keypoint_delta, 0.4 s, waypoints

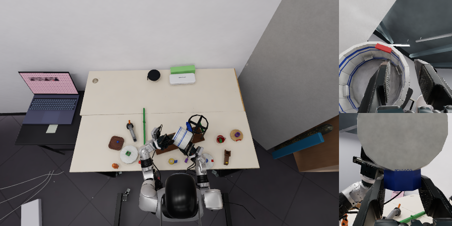R 52 907 263, -65 -64 42, 49 8 87, 44. L 13 811 254, 73 -68 4, -38 -46 -80, 34. Camera 1116, -1 90 44, 100 1 0

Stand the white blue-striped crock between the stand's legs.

R500500500506502511494500489 L502501498513515528487484473
